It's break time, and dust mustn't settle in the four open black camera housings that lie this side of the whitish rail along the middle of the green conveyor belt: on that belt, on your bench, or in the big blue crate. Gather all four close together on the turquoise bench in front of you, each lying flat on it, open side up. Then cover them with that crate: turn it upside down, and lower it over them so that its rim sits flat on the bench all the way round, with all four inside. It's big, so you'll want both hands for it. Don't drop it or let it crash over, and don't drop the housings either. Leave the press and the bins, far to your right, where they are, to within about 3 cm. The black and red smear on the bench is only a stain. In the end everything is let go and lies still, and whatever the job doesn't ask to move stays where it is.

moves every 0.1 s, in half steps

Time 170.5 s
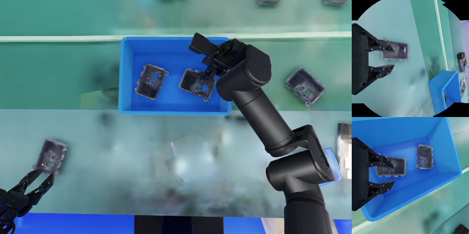C585 R519697312468594513538500593046e567628225 L371698212519579558595500468047e404613111

L497508490
L499506492
L499504494
L501504496
L501504496
L501504496
L498504496
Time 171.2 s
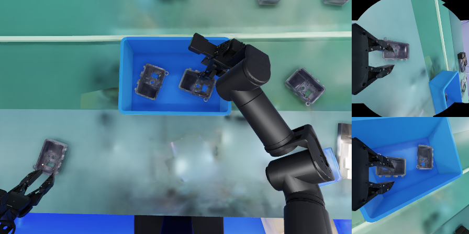C585 R519697312468594513537500593046e567628226 L370698211519579558595500468047e404613111

L500502497
hold
hold
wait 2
R497510500 L502510504500498500500
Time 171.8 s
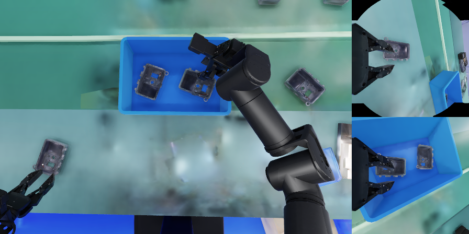C585 R519697312468594513537500593046e566628226 L370699211519580558595500469047e404613111

R496522502 L501522508
R493526499 L503526510
R494530498 L503522512
R494530498498502499500 L503520512
